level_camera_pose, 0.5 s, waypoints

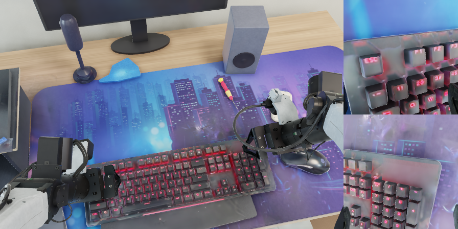R 216 657 369, -40 88 27, 89 31 34, 98. L -175 713 295, 25 86 44, 95 -30 4, 98. Camera 751, 0 82 57, 100 0 0
R554664342460588527589531534098 L456678324525586544595470504098

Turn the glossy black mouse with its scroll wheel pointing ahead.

R581661344491599505556500583090 L456678324526586544595469504098
